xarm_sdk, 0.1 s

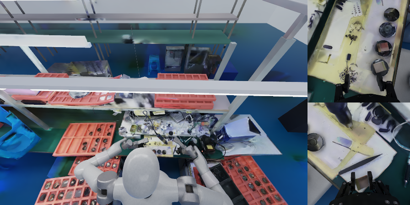R 359 -264 51, 35 31 -88, 70 -71 3, 25. L 375 70 53, 21 -57 -80, -94 -33 -2, 56. Camera -56 -49 1276, 65 3 -76, 3 -100 -1
right.set_servo_cartesian([359.2, -263.8, 50.6, 177.8, -27.9, 45.9])
right.set_gripper_position(299)
left.set_servo_cartesian([375.4, 70.0, 52.7, -178.6, -37.2, -71.6])
left.set_gripper_position(677)

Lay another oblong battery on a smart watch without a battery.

right.set_servo_cartesian([351.7, -203.8, 62.5, 174.6, -29.0, 59.4])
right.set_gripper_position(135)
left.set_servo_cartesian([391.1, 140.3, 55.4, -177.2, -34.8, -72.0])
left.set_gripper_position(691)
